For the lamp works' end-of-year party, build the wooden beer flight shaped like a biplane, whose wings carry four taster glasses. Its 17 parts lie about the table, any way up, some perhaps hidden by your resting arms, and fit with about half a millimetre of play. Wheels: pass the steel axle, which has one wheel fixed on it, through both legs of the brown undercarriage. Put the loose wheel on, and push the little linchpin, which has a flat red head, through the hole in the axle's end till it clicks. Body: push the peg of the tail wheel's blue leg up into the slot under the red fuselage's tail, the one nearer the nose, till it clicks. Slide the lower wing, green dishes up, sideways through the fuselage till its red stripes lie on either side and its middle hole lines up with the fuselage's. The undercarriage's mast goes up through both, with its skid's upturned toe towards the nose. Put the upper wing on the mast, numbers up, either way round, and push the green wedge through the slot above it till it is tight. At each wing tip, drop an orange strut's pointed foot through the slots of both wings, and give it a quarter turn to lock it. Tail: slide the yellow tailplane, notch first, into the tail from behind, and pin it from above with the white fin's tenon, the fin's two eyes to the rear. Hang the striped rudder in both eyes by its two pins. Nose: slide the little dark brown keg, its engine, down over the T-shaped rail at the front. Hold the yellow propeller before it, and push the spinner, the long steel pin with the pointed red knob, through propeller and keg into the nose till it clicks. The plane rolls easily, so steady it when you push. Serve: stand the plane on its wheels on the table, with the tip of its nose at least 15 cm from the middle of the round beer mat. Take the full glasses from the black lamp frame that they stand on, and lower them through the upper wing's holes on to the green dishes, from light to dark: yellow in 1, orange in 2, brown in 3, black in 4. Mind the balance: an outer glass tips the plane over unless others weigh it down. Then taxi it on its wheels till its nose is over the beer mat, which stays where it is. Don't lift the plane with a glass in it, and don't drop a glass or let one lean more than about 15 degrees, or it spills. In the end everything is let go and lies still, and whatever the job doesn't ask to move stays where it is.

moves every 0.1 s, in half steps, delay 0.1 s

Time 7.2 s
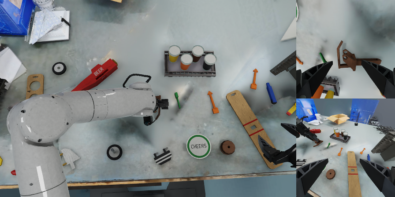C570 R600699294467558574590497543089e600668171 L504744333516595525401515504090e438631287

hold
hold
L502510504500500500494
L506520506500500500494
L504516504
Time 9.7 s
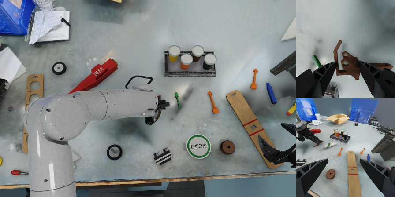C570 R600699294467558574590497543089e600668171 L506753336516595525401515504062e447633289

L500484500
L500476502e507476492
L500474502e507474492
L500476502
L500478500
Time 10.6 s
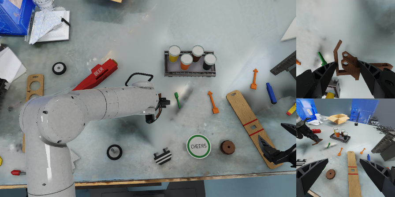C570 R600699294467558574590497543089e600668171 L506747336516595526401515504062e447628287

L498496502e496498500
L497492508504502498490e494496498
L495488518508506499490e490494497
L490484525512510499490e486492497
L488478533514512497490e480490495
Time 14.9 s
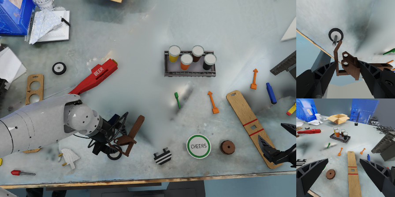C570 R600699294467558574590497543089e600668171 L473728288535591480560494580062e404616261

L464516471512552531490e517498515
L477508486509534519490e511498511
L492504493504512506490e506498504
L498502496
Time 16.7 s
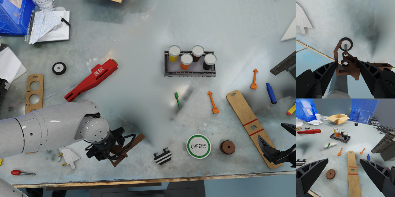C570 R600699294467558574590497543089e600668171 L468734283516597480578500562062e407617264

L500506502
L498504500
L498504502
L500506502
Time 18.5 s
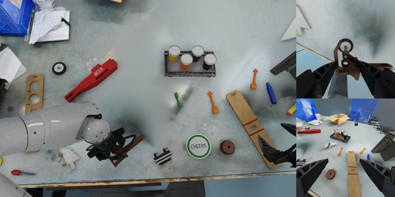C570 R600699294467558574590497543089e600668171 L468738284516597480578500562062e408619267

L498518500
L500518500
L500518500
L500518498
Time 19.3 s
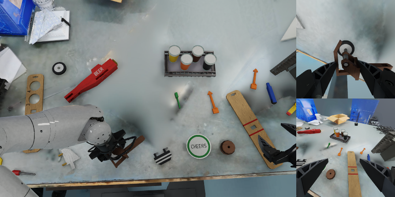C570 R600699294467558574590497543089e600668171 L468745284516597480578500562062e410622270

L500510500
L500510500
L498512500
L498508500
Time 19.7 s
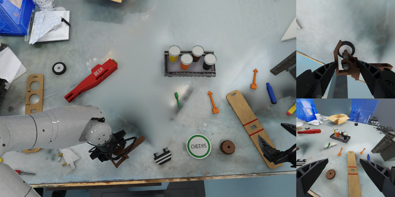C570 R600699294467558574590497543089e600668171 L468747284517597480578500562062e410624272

L500506500
L500508500
L500508500
L500508500
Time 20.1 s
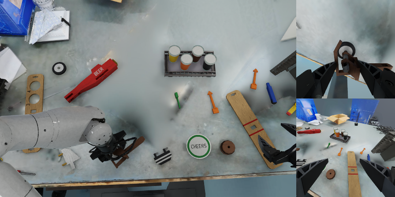C570 R600699294467558574590497543089e600668171 L468748284516597480578500562062e410624272

L500506500
L498506500
L498506500
L500506500
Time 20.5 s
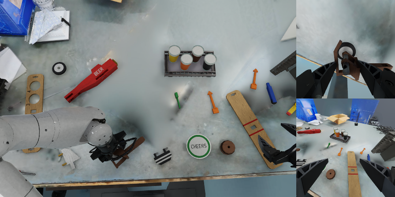C570 R600699294467558574590497543089e600668171 L468749284516597480578500562062e411625273

L500506500
L500506500
L500506502
L500504502
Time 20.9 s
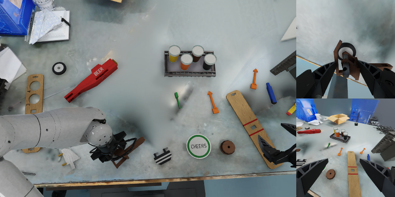C570 R600699294467558574590497543089e600668171 L468751284516597480578500562062e411626274

L500504500
L500504500
L500506500
L500506500
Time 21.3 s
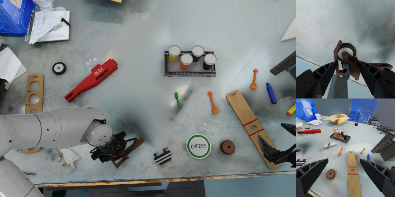C570 R600699294467558574590497543089e600668171 L468751284516597480578500562062e411626274

L498504500
L498504500
L498504500
L498504500
L498504500
L498504500
L498504500
L498504500
L498504500
L498504500
L498504500
L498504500
L498504500
L498504500500500500514
L498504500500500500513
L498504500500500500511
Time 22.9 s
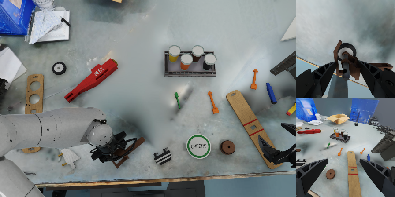C570 R600699294467558574590497543089e600668171 L468752283516597480578500562072e411626274

hold
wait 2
L498490504
L498478506
L497470508
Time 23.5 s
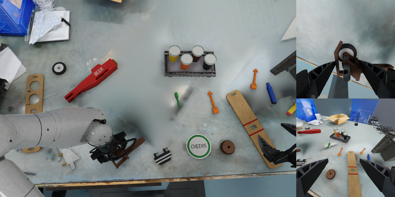C570 R600699294467558574590497543089e600668171 L467750284516597480579500562073e411626273

L498470506
L497470508
L497468508
L498468506
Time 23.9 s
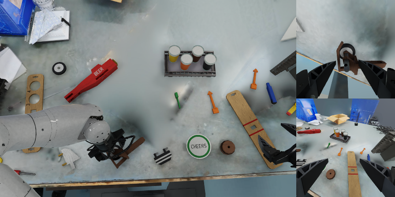C570 R600699294467558574590497543089e600668171 L466745285516597480578500562073e409623270

L500470506
L500470506
L497470508
L497468508
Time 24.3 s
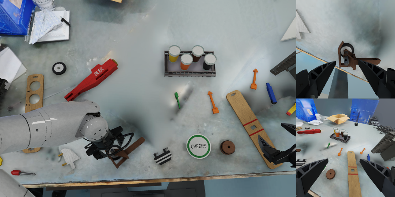C570 R600699294467558574590497543089e600668171 L465739286516597479579500562073e408620267

L497468508
L500478506
L500480504
L500474504
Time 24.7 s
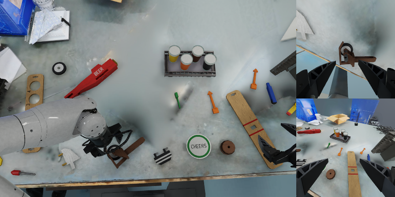C570 R600699294467558574590497543089e600668171 L464735287516597480578500562073e407618265

L500480504
L502490502
L502496500
hold
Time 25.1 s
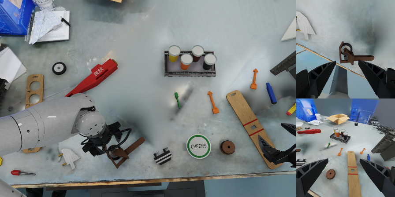C570 R600699294467558574590497543089e600668171 L464732288516597480578500562073e407617264

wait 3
L502498502500496498500e498500498
L505500508496486496500e496504500
L507504521493472491500e492510499
L507506537491458485500e488516499
L505508550491446481500e484518499
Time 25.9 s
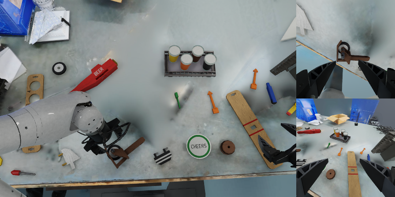C570 R600699294467558574590497543089e600668171 L467732292527594479566498575073e405618264

L497508566489438481500e482522499
L484510581489430481500e480526499
L469514598489424479500e480528499
L450516607491422479500e478530496
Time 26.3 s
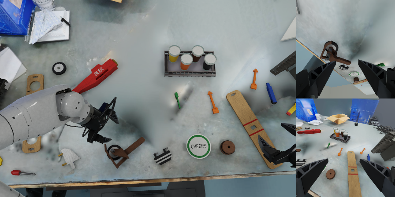C570 R600699294467558574590497543089e600668171 L465733309549587492521497598073e402623263

L428518611493420481500e478530494
L408520610493420485500e478530492
L389524605495422488500e480528493
L379524592497428490500e482526493
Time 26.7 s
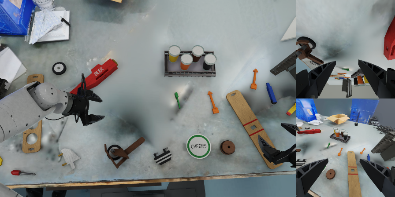C570 R600699294467558574590497543089e600668171 L449735332557580520464502593073e398628262

L374524576499434492500e484524493
L379520562498442494500e486520493
L393518543498454496500e488518493
L416516528500466498500e490514495
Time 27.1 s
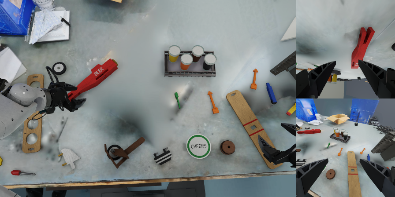C570 R600699294467558574590497543089e600668171 L425738347548577542429506570073e395632261

L449512513500480500500e494508498
L480508503498492500500e498504498
L494504500
L498502498
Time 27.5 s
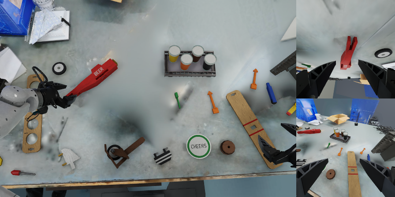C570 R600699294467558574590497543089e600668171 L419740348544577546423506564073e394634260

hold
hold
L493504508500496500500e502502504
L478510531502484502500e507508515
L458518559506472502500e516516529
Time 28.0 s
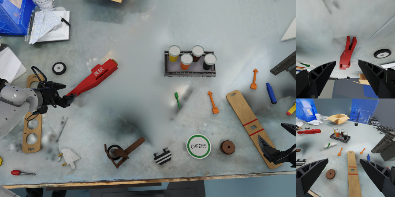C570 R600699294467558574590497543089e600668171 L417740351541576550420505559073e395635262

L447526576506462502500e525524542
L438534582506456504500e531534548
L438538580508454505500e535540549
L441542570506456502500e535546547
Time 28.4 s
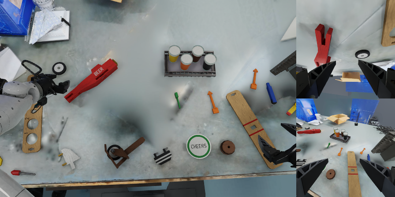C570 R600699294467558574590497543089e600668171 L403744369522573565405501530073e400640269

L452540555506462502500e533546540
L467536540504470502500e526538530
L485526521502482500500e517526519
L498514506e507512509
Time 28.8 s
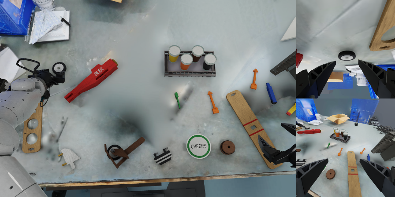C570 R600699294467558574590497543089e600668171 L395750378506571571400500508073e405647275

L500506500
hold
hold
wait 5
L502504506500504500514
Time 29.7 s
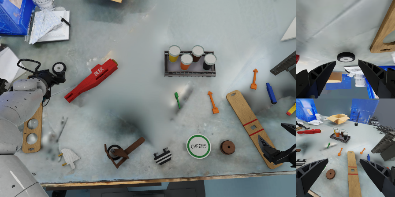C570 R600699294467558574590497543089e600668171 L395751378505571571400500507073e406648276

L503510512498508500514
L503516514498508500508
L503516514498508500500
L503520512
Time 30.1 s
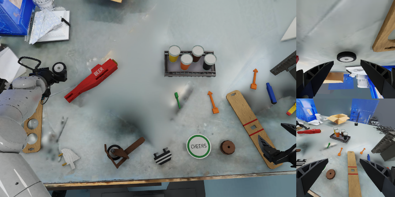C570 R600699294467558574590497543089e600668171 L396752381510571570401501513085e408652278

L501520514
L503516508e521518515
L502516506
L502508504
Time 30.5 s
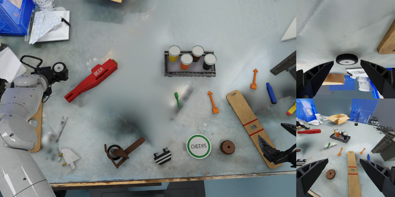C570 R600699294467558574590497543089e600668171 L396755383510570570401503512085e411656281

L504504502498504506500
hold
hold
hold
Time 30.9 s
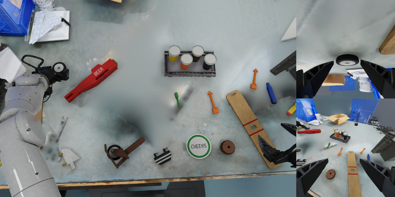C570 R600699294467558574590497543089e600668171 L397756384510571569401500514085e416656283

hold
L498502500500500500460
L498502500500500500460
L502500500500500500460
L502500500500500500460
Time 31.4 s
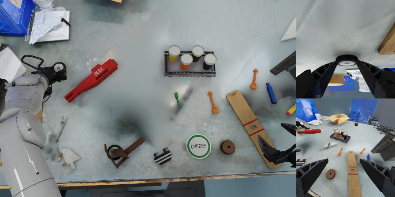C570 R600699294467558574590497543089e600668171 L396756384509571569401500513063e416656283

L502500500500500500460
L502500500500500500460
L502500500500500500524
L502500498500500500524
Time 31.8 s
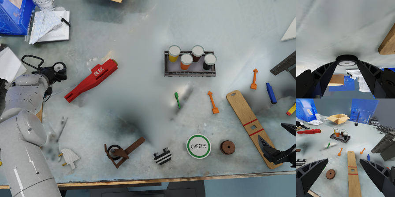C570 R600699294467558574590497543089e600668171 L396756384509571569401500513066e416656283

L500500498500500500519
hold
hold
hold
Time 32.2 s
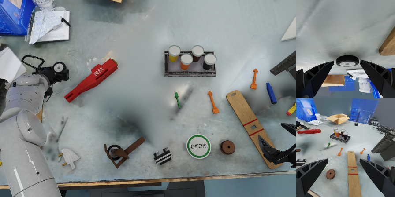C570 R600699294467558574590497543089e600668171 L397756383509572569401500513084e416655283

hold
L498492496
L499486488
L497482484502502498500
L495480484
L493482481
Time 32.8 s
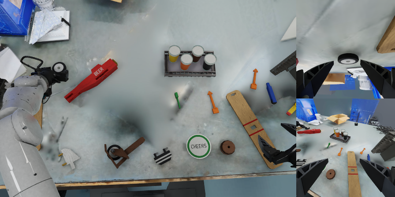C570 R600699294467558574590497543089e600668171 L397753381510571570401500514084e415651283

L497482484
L497488490
L498496496
hold
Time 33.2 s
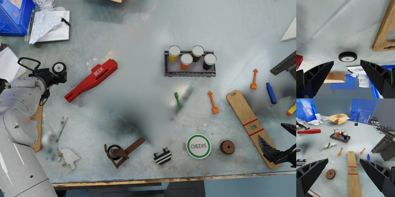C570 R600699294467558574590497543089e600668171 L396751379510571570401500514084e414647282

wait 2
L498498500496496500500e498498500
L496492506490488497500e496492498
L499482512486482493500e494488496
L503472514485478491500e492486493
